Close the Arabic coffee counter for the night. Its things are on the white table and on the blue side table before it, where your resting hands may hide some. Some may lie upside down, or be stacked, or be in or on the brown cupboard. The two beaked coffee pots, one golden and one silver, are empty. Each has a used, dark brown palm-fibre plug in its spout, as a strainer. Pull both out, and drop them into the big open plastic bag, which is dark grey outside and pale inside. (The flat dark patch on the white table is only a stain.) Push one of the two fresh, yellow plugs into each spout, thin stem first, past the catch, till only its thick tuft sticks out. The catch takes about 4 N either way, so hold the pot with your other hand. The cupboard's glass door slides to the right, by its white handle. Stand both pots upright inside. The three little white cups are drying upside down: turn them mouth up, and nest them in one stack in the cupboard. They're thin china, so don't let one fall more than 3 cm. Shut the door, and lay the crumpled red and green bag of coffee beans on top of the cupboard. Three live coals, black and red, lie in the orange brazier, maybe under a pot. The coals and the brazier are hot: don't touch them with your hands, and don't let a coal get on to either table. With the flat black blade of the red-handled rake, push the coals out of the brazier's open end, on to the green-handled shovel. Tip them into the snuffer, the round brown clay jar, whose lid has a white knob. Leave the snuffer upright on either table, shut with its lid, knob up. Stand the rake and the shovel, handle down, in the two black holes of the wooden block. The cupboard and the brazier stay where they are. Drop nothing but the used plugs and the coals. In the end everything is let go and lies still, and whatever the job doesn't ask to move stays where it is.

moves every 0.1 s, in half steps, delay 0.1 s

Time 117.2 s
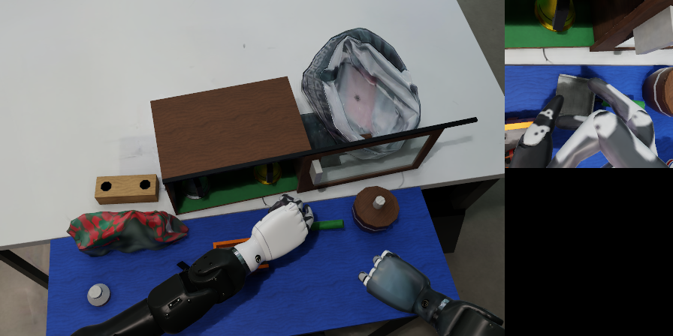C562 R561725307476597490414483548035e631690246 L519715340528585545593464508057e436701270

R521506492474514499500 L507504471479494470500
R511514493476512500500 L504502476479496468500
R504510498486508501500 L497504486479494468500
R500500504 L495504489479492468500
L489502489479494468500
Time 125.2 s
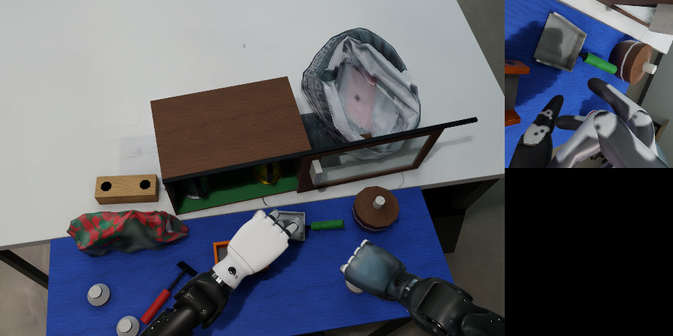C562 R551726308474593474420494559021e622694261 L517714330569569521560429535058e437714254

R478500502
R480500502
R486500501
R492500501
R496500502
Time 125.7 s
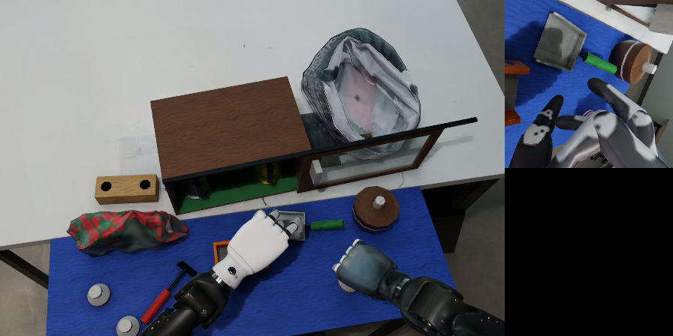C562 R547726309474593475419493559021e619696263 L517714330569569521560429535058e437714254

hold
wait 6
R500512500
R502522502
R500528500
R501530494
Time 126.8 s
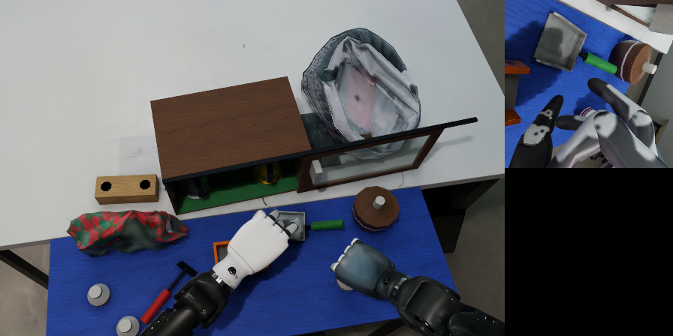C562 R547728310474593476419493559021e618697262 L517714330569569521560429535058e437714254

R499526492
R499522494
R498512496500500502516
R498506498500500500516
R500502498500500500508
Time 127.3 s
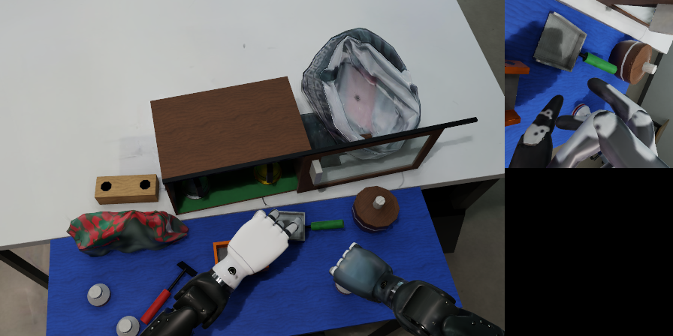C562 R547732309474593475420493559024e618699260 L517714330569569521560429535058e437714254

R498502498500498502505
hold
hold
R504500500500504500500
R506496503500506500500
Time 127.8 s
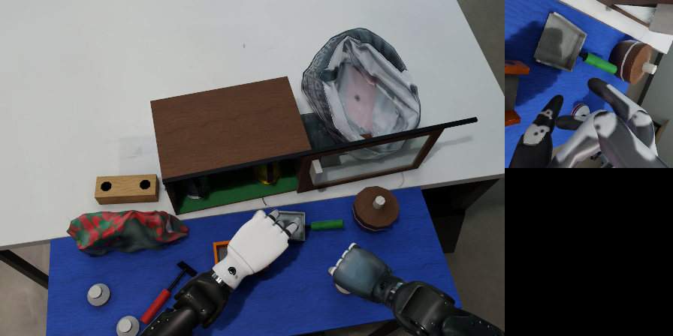C562 R547732309474593475419493559027e618699260 L517714330569569521560429535058e437714254

R504498502500504500480
R502498500500500500480
R502500500500500500491
R502500500500500500493
R500498500500500500493
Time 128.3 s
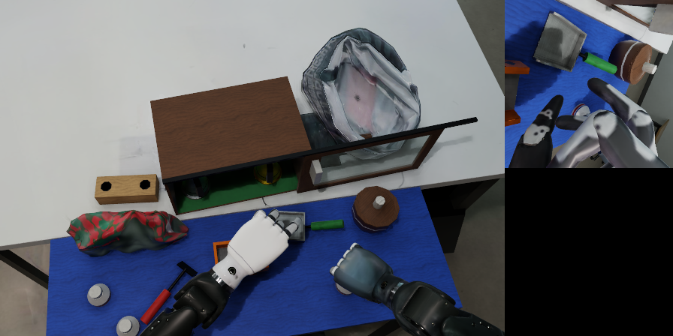C562 R547732309474593476420493560021e618699260 L517714330569569521560429535058e437714254

R500498502500500500493
R502488502
R502478502
R500466500
R500460504
R499472506
R499486506
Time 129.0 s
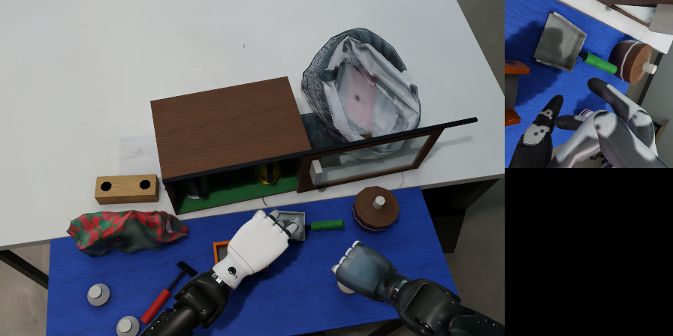C562 R547727309473593475420494560021e618697262 L517714330569569521560429535058e437714254

R500496502
hold
hold
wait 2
R488494501509500513490 L497494490489502489500
R476486502520500524490 L494490481480504478500
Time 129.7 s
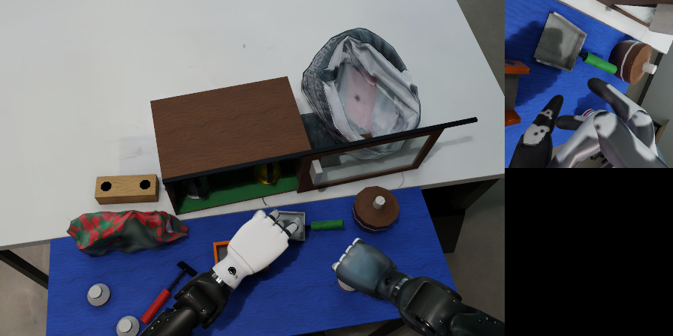C562 R547725310472593477420491560021e618697262 L517714330571568520559428536058e437714254

R476488498521500528490 L488488479476504476500
R477496492517500528490 L486488477476504476500
R477496494517500528490 L486486477478504476500
R475496491517500530490 L486486475476506476500
R475496493517500530490 L484486474476506476500
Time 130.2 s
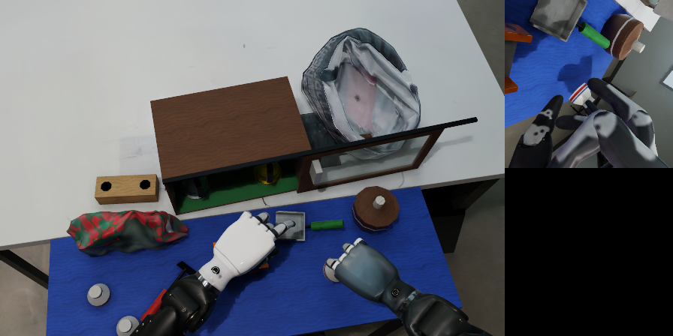C562 R540719312450586495426460554021e619702252 L515710325585552504544425550058e435716250

R477498494517500530490 L482484474478504476500
R474496495517500530490e475540443 L484486474476504474500
R474496495517502530490e469540447 L485486472476504474500
R470498495515500530490 L496494480478504478500
R470496495515500530490 L507500487480504480500
